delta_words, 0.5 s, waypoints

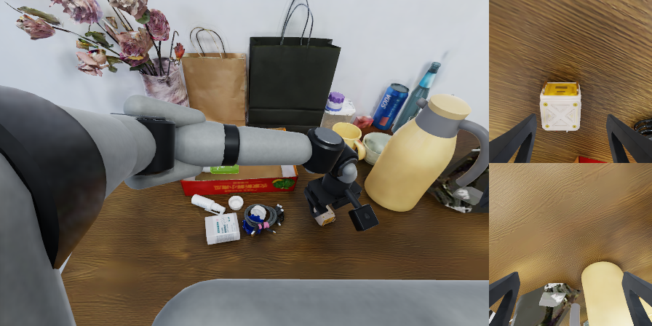R 400 290 187, 0 100 0, -86 0 50, 89. L 201 502 335, -1 100 0, -92 -1 -40, 61. Base. Camera 554, 1 71 70, 100 -1 0

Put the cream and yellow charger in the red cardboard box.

R right 0 L right 1 down 31 tipaway 0 close 41
